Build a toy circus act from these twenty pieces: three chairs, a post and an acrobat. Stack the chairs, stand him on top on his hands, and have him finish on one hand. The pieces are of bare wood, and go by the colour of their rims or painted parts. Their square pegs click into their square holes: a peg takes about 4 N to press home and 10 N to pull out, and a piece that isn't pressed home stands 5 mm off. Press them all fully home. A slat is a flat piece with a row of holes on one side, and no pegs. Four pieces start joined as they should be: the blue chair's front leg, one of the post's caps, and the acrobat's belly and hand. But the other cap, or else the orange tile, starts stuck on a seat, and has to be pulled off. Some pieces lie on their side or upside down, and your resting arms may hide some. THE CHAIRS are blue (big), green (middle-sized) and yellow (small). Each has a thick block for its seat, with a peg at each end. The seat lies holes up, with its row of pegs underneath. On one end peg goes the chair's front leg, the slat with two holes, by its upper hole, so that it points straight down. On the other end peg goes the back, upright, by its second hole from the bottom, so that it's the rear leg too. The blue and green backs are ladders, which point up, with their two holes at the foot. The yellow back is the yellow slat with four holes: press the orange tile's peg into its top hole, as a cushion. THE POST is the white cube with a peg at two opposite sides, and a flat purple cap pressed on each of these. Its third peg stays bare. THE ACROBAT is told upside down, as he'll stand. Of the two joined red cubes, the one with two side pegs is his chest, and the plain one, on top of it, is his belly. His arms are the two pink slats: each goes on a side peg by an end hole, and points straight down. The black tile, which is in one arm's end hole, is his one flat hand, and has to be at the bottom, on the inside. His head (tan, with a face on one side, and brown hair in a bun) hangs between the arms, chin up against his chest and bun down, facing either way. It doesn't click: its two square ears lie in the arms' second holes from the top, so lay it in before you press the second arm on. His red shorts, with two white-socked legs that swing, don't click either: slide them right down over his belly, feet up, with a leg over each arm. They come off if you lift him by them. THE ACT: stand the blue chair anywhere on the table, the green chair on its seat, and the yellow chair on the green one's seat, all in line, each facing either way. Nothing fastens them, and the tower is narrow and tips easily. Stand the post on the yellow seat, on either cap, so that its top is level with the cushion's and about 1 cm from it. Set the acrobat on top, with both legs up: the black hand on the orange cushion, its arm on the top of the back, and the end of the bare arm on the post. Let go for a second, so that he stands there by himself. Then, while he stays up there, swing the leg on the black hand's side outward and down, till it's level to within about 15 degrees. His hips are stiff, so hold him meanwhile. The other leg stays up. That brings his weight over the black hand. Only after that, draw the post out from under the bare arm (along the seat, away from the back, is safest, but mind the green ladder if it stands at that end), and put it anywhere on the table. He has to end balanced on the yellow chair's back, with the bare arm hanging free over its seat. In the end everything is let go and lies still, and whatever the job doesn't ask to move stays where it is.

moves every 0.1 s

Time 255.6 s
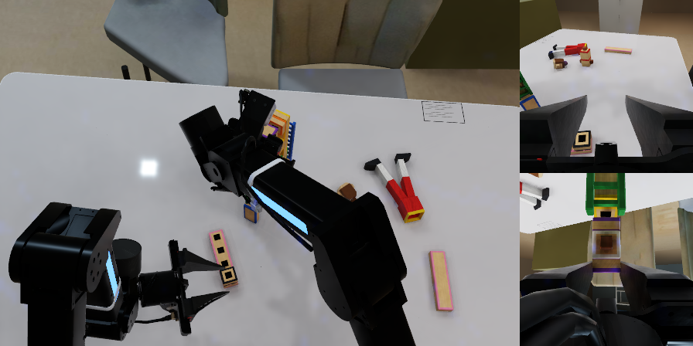C559 R505691386540558571413501549031 L486718323593529521522502402046

R505496504504503499490
R505496504504502499490
R505496504503502499490
R504494504503503499490
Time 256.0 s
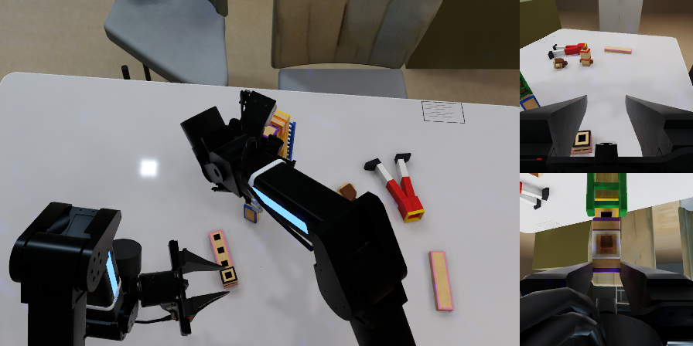C559 R505690386541557572413500549031 L486718323593529521522501402046

R503495503503502499490
R502500501
hold
hold
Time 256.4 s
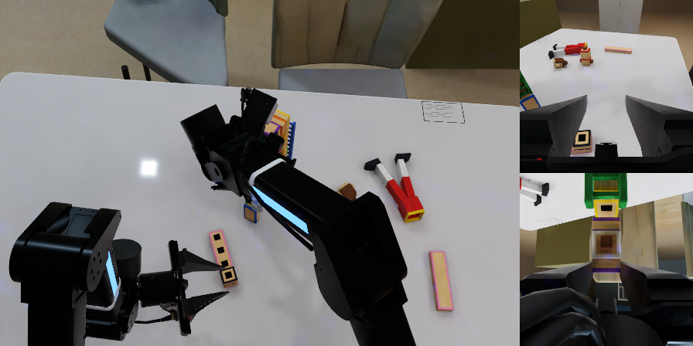C559 R506690387542555572414500550031 L486718323593529522522501402046

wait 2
R500503500501500499490
R500506500
R499508500501500498490
R499506500
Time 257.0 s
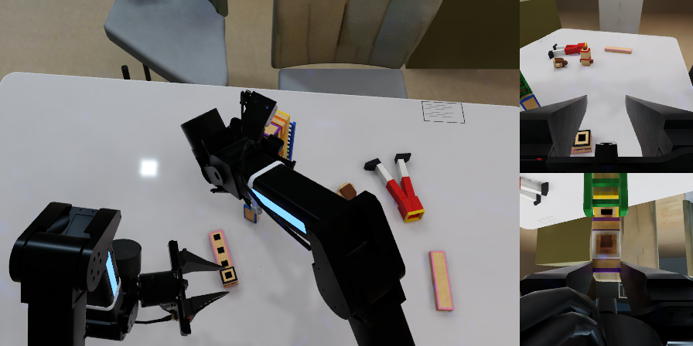C559 R506692387543554573414500551031 L486718323593529522522501402046

R499505499501500498490
R498505499
R498503499
R498502499
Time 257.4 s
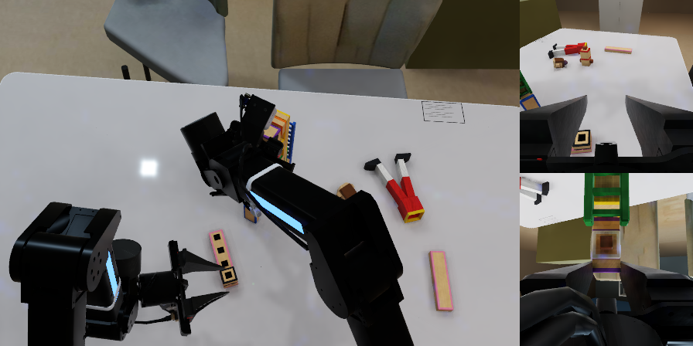C559 R506693387544552573414501551031 L486718323593529522522501402046

R498500499
R498500499
R498501499
R498501499
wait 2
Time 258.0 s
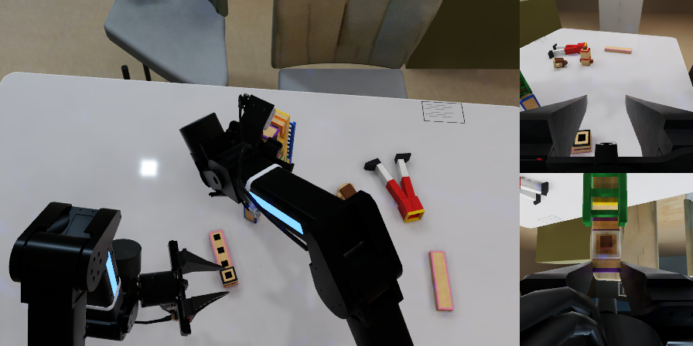C559 R506693387544552573414501551031 L486718323593529521522501402046

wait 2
R500501500502501498490
R499501499504502496490
R499501499503501497490
R500501500
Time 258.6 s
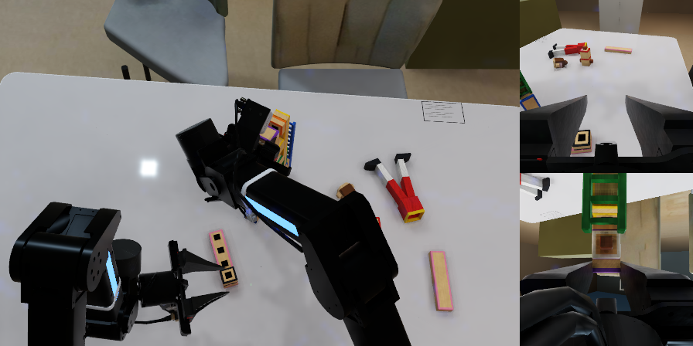C559 R506694386546548574415502552031 L486718323593529521522501402046

hold
hold
hold
hold
R501501500500500500520
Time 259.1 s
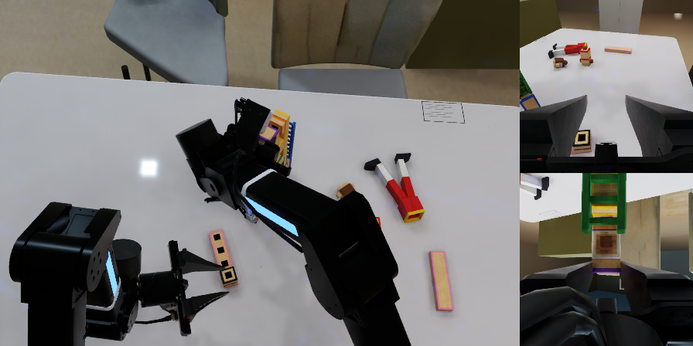C559 R505694386546548575415502552032 L486718323593529521522501402046

R500501500500500500520
R500501500499500500516
hold
hold
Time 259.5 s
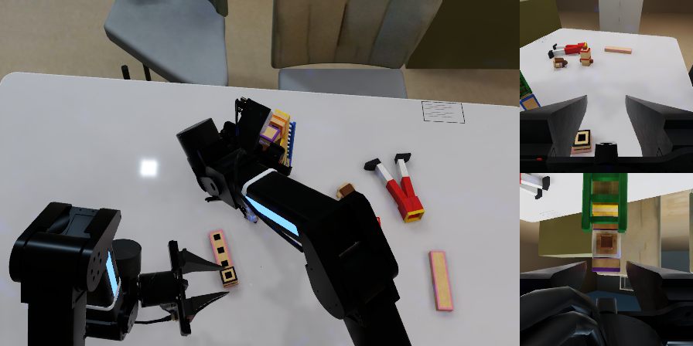C559 R506693387547548574415502552049 L486718323593529521522501402046

hold
hold
hold
hold
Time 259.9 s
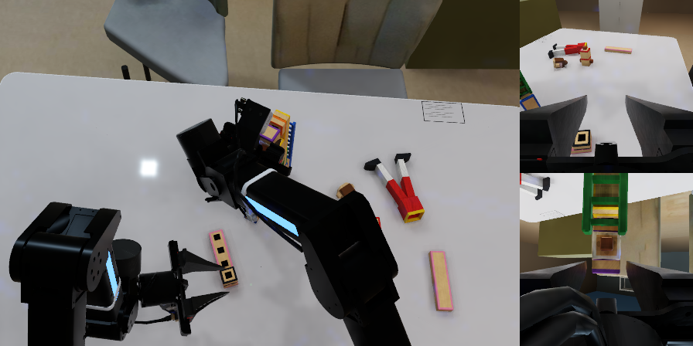C559 R506694387547548574415503552049 L486718323593529521522501402046

hold
hold
R496496495 L500502502503500503513
R493493490 L499503505505500507513
R487480475 L499508511512501516507
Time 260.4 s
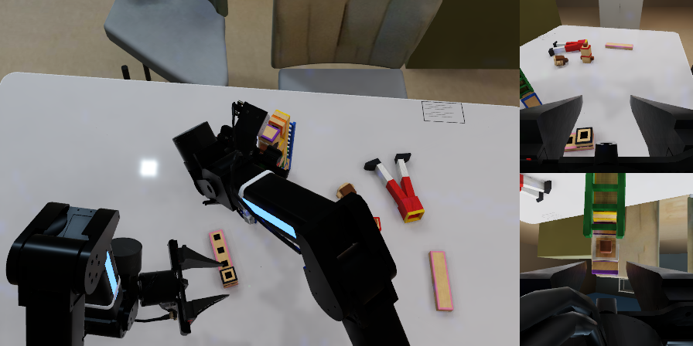C559 R504694385546549574414503551049 L485719323592531522522503402057

R484467464499500500500 L499512516517502523500
R506475458492499502510 L499516516518506527500
R531493458484497504510 L497517516518509529500
R550514469482494505506 L497516515517512530500
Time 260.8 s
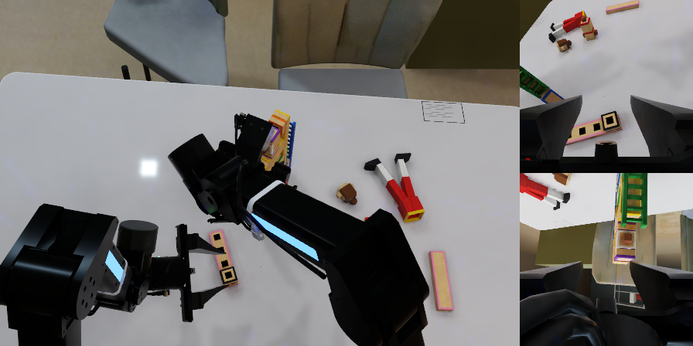C559 R508688368542560568412508547058 L485724330579557524507530405058

R553523478484492506500 L496516514515515530500
R547527484489489507500 L496515513514517530500
R544527487493487507500 L495514512512519530500
R542527489496485507500 L495513511510521529500
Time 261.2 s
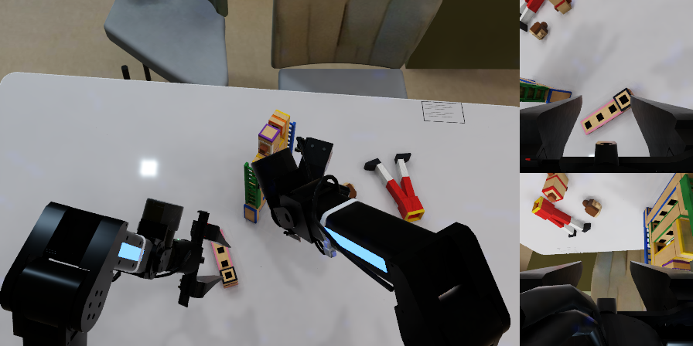C559 R530700361529574560407508535058 L485728336559579519474541412058

R541527491499485507500 L494512511509523528500
R540528492502484506500 L493514509507525527500
R539529493504484504500 L493514508505526527500
R537531495506484503500 L493513509504527526500
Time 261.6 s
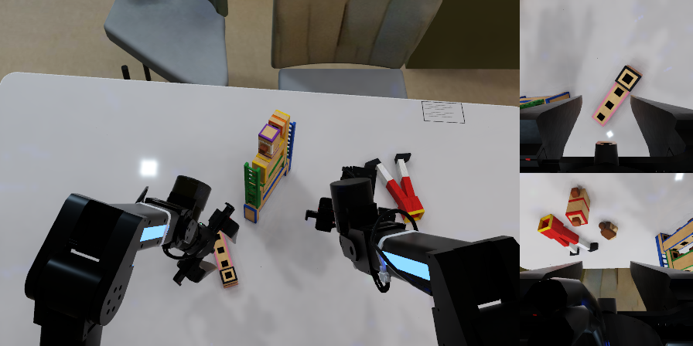C559 R548715355514578561402502519058 L484732341536593510437532429058

R535532498508484502500 L493512508503528525500
R532537500509485501500 L492513508501528524500
R529538502511485499500 L492514508500529524500
R517533509509489499500 L493516506499525520500
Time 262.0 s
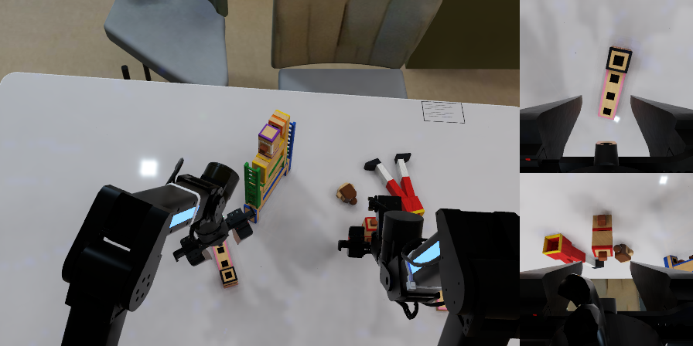C559 R560731353503575566400499506058 L483736345515599503413514453058

R506527514508493499500 L493518505498521517500
R499516515506496499500 L494517503499513511500
R499509510504498500500 L495516500500506506500
R500500507503499500500 L497509501501502502500
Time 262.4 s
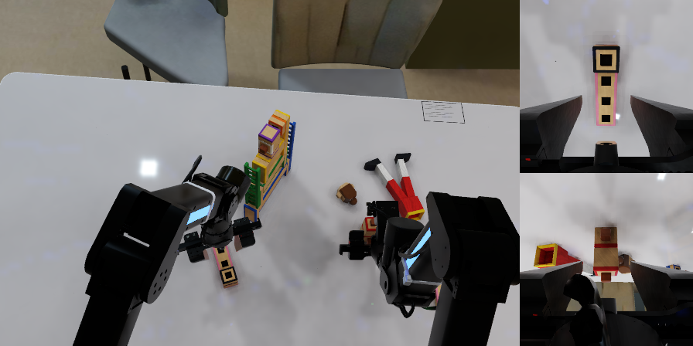C559 R562741357500572569400500501058 L481743345502600498405501469058

R499497503 L499503503
R499497501 L499500503
R500497501 L498500502
R500496502 L498500502
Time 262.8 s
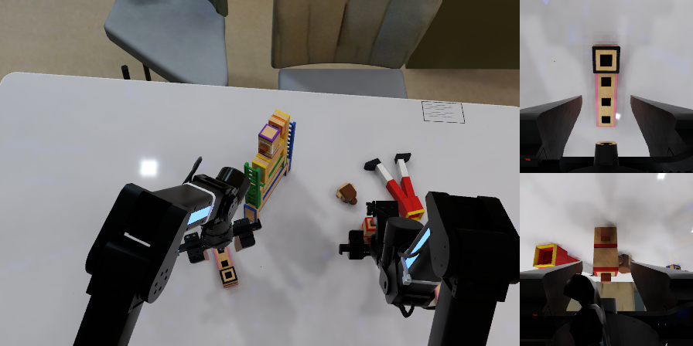C559 R562741357500572570400500500058 L481744345502600498405502469058

R499496502 L499500502
R499497501 L499500502
R500497501
R500498501
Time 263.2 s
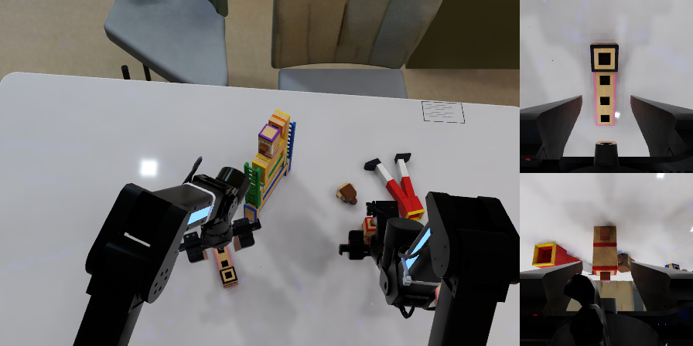C559 R562741357500571570400500500058 L481744345501600499405501470058

hold
hold
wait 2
R500509504 L500508500
R501516507 L500515501
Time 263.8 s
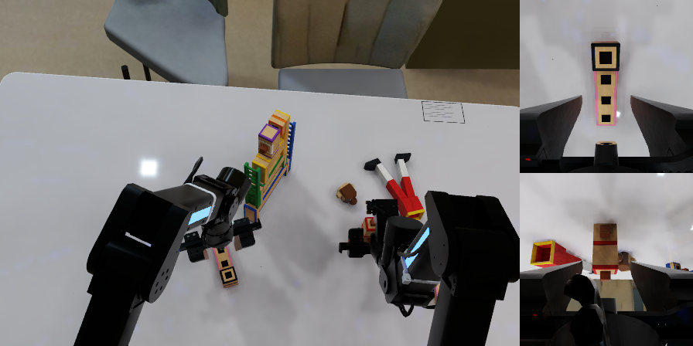C559 R562742359500570571400500500058 L481745346501600500405501470058

R500518505 L500515500
R500515503 L500512500
R500513503 L501509502
R500511503 L500509501
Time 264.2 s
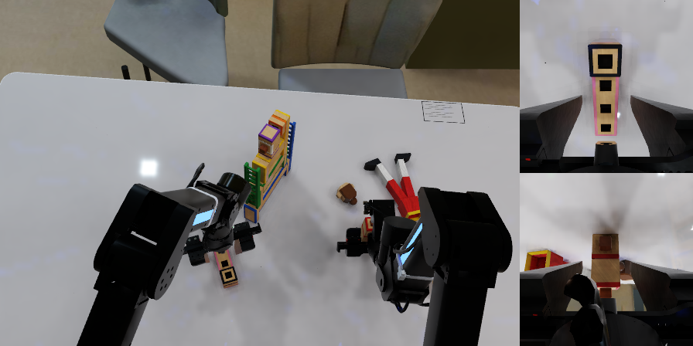C559 R562747361500570571400500500058 L481750346501600499405501470058

R500510502 L500508500
R500508500 L500506500
R500508500 L500505500
R500509501 L500506501
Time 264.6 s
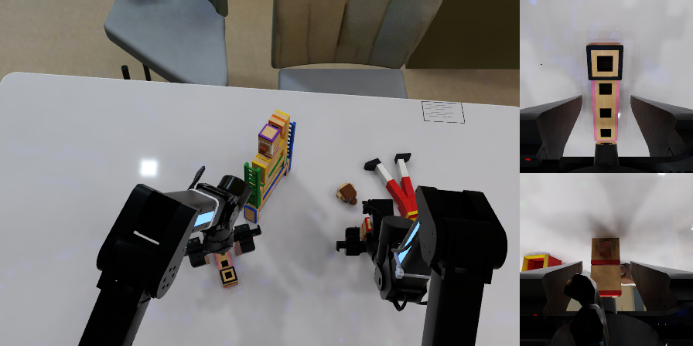C559 R562749362500570571400500500058 L481752346501600499405501470058

R500510500 L500506501
R500508499 L500505500
R500505498499500500460 L500502500499500501460
R499503498499500500460 L500501500500500501460
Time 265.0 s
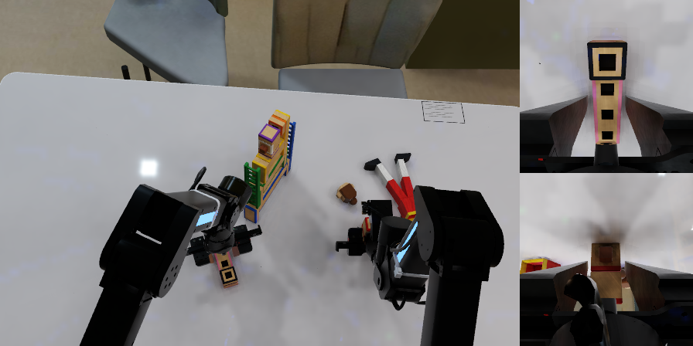C559 R562751363500570571400500500038 L481754347501600500405501470038

R499503498499500500460 L499500498499500500460
R500503498499500500470 L499501497499500500469
R501503498499501500470 L499501497499500500469
R500503498499500500470 L499501497499500500469
R500503498 L499500497
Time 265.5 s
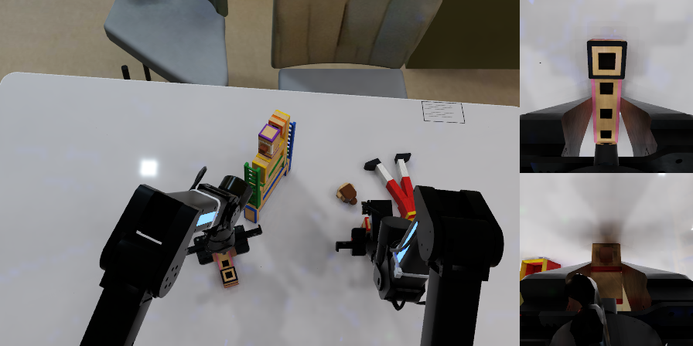C559 R562751363500570571400500500031 L481754347501600500404501470031

R500502498 L499500498
R500502498 L499501498
R500502498 L499500498
R500502498 L499500498
R500502499 L499500498
R500502499
R500502498
R500502498
hold
R500502499
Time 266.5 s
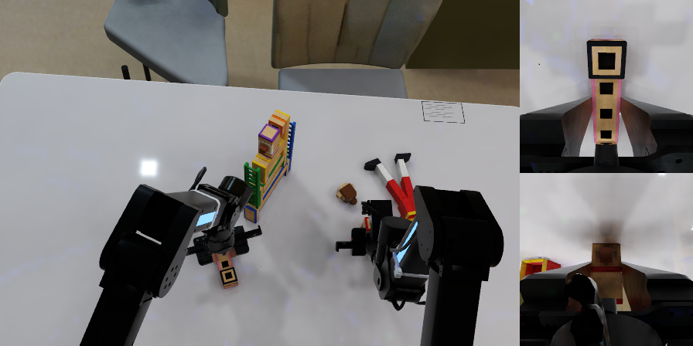C559 R562751363500570571400500500031 L481754346501600500404500471031

R499501499
R499502498
R500502498
hold
L500492500
L500484500
L500476498502510500490
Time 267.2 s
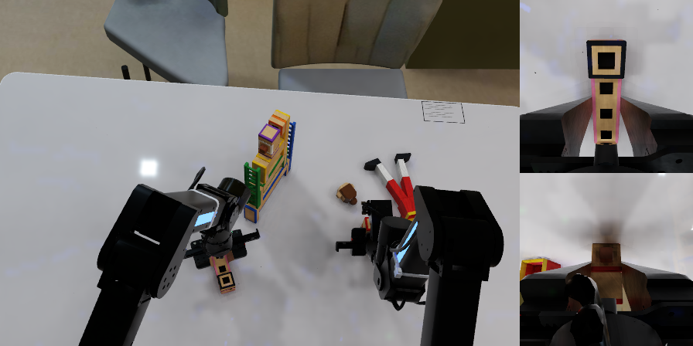C559 R562751363500570571400500500031 L480751343499600496404498472031

L502470499504520498490
L501477496504529498490
L500487493504534499490
L501494492504536499490
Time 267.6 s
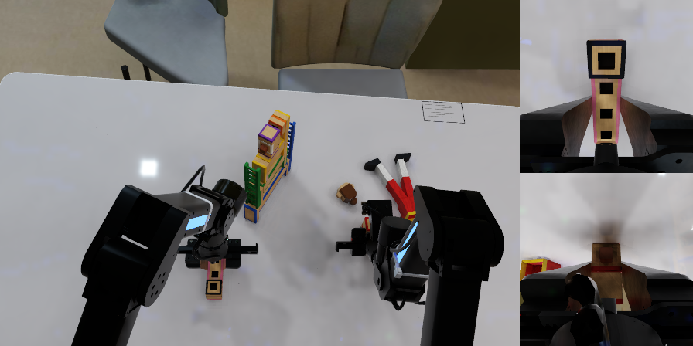C559 R562751363500570571400500500031 L478745337499600494400499505031

L502495494504536498490
L502494496505536497490
L502495496505536497490
L503495496505536497490
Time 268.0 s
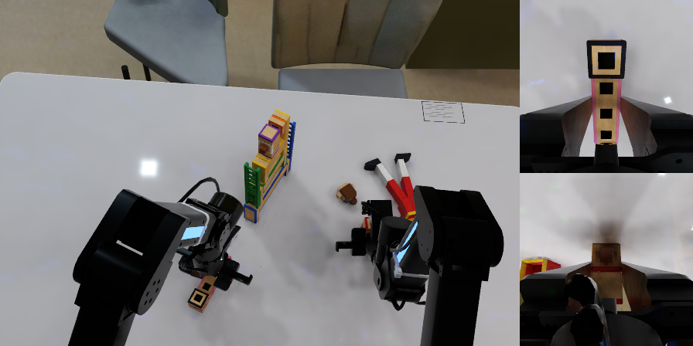C559 R562751363500570571400500500031 L476745330498600494412501547031

L503495496505536497490
L503495496505536497490
L503496495505536497490
L503498495505536497490
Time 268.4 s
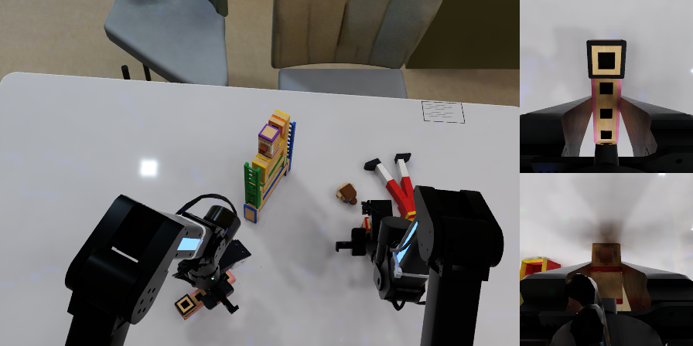C559 R562751363500570571400500500031 L474744324498600494440503580031

L503499495505536497490
L504503498505530497490
L506507501505525497490
L507509506505515497490
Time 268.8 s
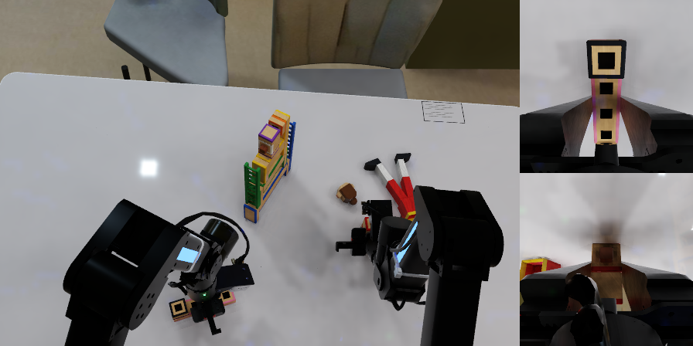C559 R562751363500570571400500500031 L473747320498600496470503595031

L507512508504507497490
L507507508503503498490
R500502499 L507502509503502498490
L508498510504502497490
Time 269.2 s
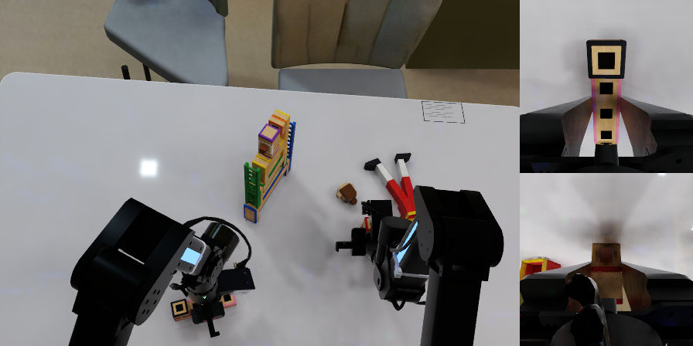C559 R562751363500570571400500500031 L473749320498600496473503596031

R500502498 L507499508503501498490
R500502498 L506499507503501498490
R500502499 L506498508503501498490
R499501499 L505499506502501498490
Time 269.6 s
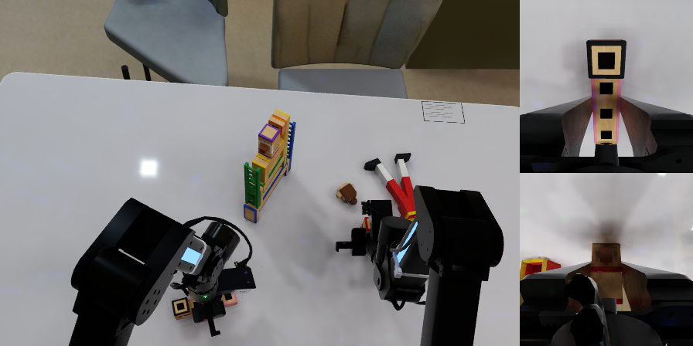C559 R562751363500570571400500500031 L474749321498600498473502596031

R500501498 L504499504
R500502498 L502499502
hold
hold
hold
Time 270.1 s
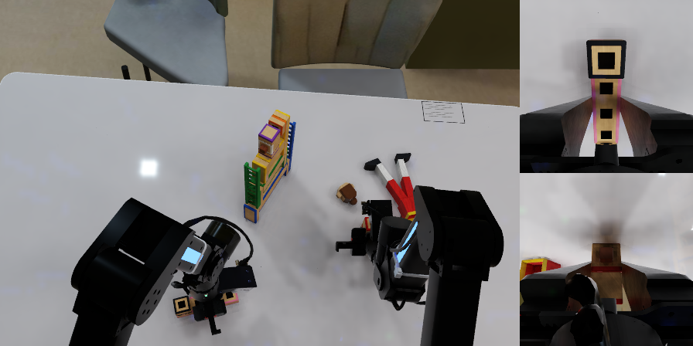C559 R562751363500570571400500499031 L474749322499600499474501597031

hold
L501503501501500500490
L502506501501499501490
L501508500
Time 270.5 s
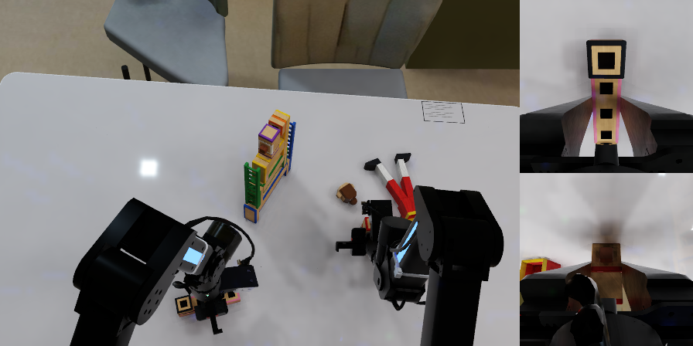C559 R562751363500570571400500499031 L475750322500600500474500597031

L499509499
L499508501500499503490
L499508502500499503490
L499506500
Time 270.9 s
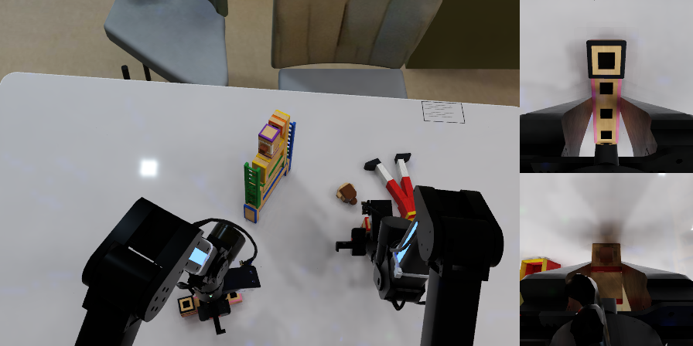C559 R562751363500570571400500499031 L476753323499600500474500597031

L497504499
L498502499
R500501499 L498502499
L497502499
L497502499
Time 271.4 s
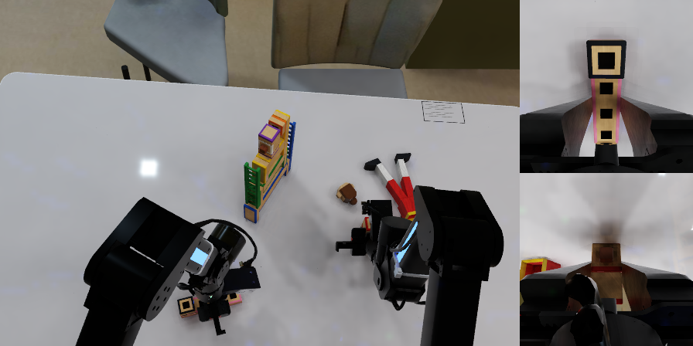C559 R562751363500570571400500499031 L476753323498600500474500596031

L498501500
hold
hold
hold
L499501499500500500518
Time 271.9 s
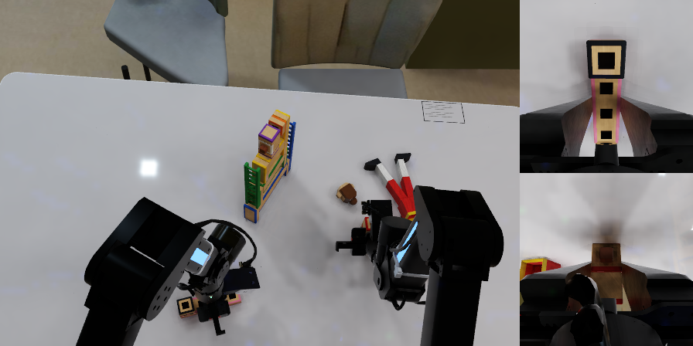C559 R562751363500570571400500499031 L476753323497600500473500596031

L500500500500500500518
L500500500500500500514
hold
hold
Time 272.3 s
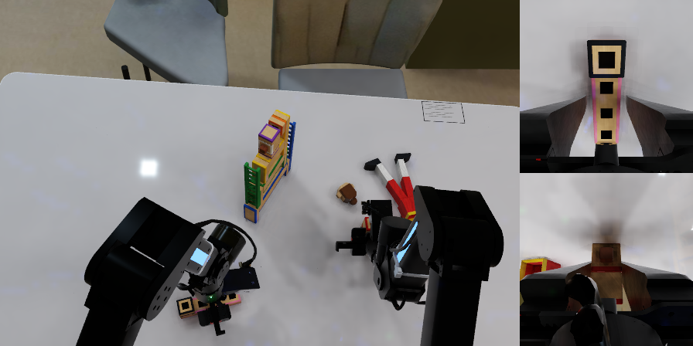C559 R562751363500570571400500499031 L476753323497600499473500596047

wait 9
R500493499 L500496500
R500485499 L500492500
R485476493498503509490 L498481499499500498500
R471467492498506518490 L497472499499500496500
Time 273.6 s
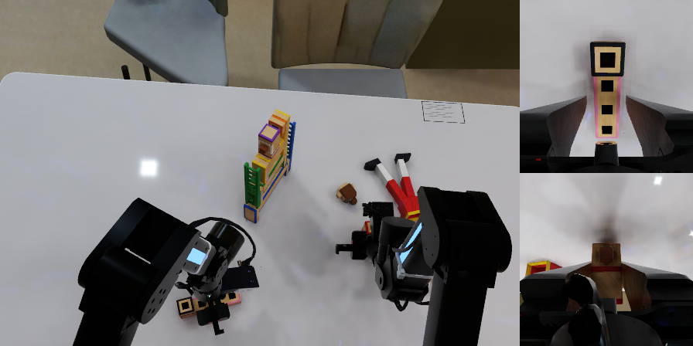C559 R559747358497575566400494502031 L475749322498600499473500596047

R457470491497509525490 L493474498497500490500
R452478488494511529490 L491481496496500485500
R451485486491512529490 L489488496497500483512
R451487486489513528490 L492491498499501482512
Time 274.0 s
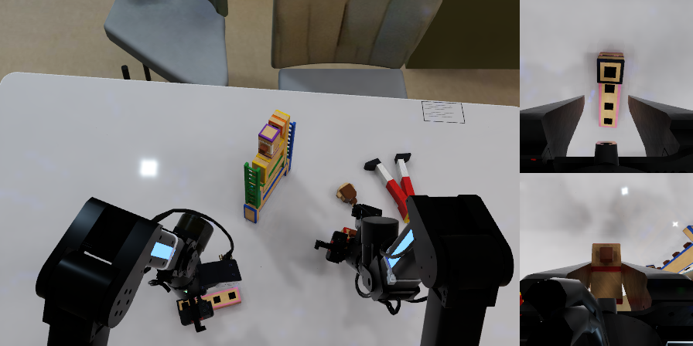C559 R542742350479580557408464517031 L470743320514599495471509595055

R451487486487514527490 L494492499501501481506
R451487485486515526490 L494492500502501481500
R451487485484516524490 L494492500504502481500
R451488486482516523490 L494492501505502481500
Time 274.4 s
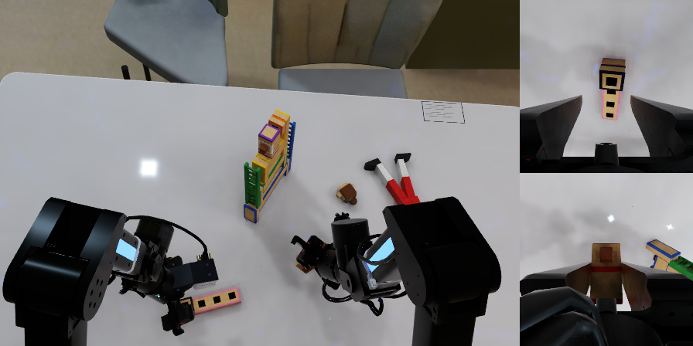C559 R524740341464583542427447543031 L466742319536593498472513595058

R451488486481516520490 L494491501507502482500
R451488485479516519490 L494491501508501482500
R451488484478517517490 L494492501509501482500
R451489484477517515490 L494492501510501483500
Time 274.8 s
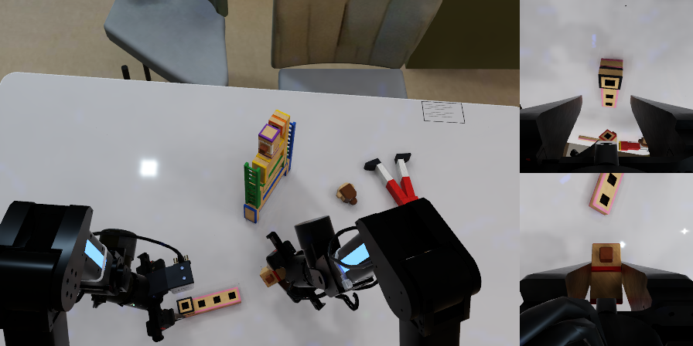C559 R505738332453585524449452571031 L462740318554584507473510596058

R451492483475517512490 L494495500511501484500
R451495483474518511490 L495497500512501484500
R461503485478515508490 L500503502510501488500
R470508489483512505490 L504507503508502491500
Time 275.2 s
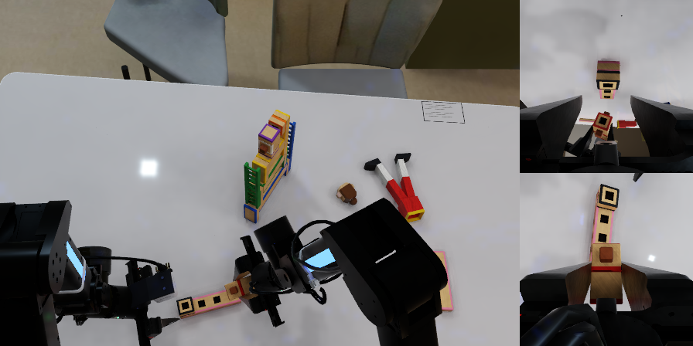C559 R489739325448585506467473591031 L460741318566574516473503596058

R484510497491508503490 L506506503505502495500
R492509502498504502490 L505504502503501497500
R497503505501502502490 L504500502
R497497507503501502490 L504499500
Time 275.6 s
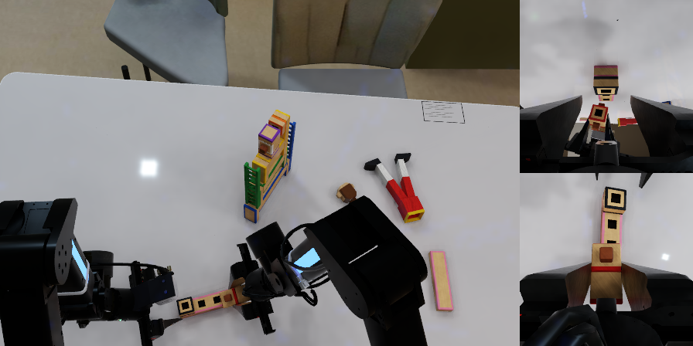C559 R488744322448585502471480594031 L460743319567572518474500597058

R496494508503501502490 L503498500
R496494507503501502490 L503497499
R497495506502501502490 L503497499
R497495506 L503497499
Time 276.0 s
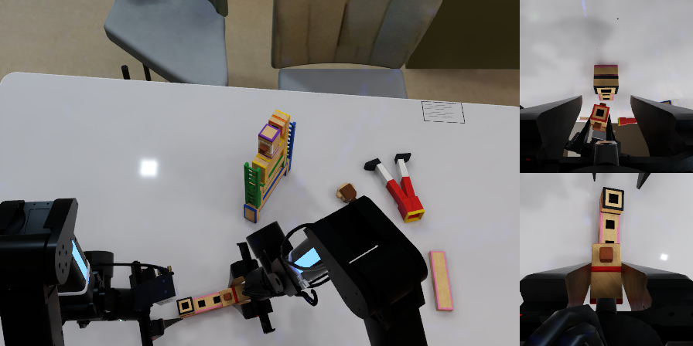C559 R487743323447585503472479594031 L461743319568571518474500597058

R497495505 L502498500
R498496504
R499497502
hold
